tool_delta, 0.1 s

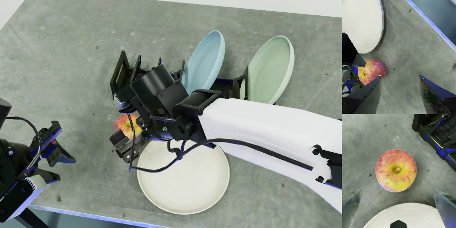R -62 524 349, -41 80 44, 73 0 68, 88. L -193 484 240, 47 83 30, -70 56 -44, 44. Camera 614, 0 80 60, 100 0 0

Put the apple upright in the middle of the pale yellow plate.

R504498526500499500500 L500500500500500500501
